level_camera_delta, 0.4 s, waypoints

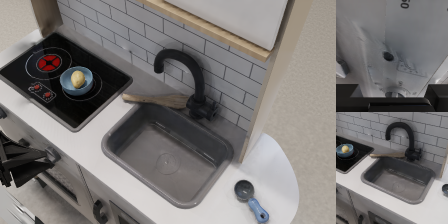R -267 673 378, 86 12 49, 3 -98 20, 35. Camera 677, 0 80 60, 100 0 0

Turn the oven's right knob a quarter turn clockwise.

R505497502501502500465
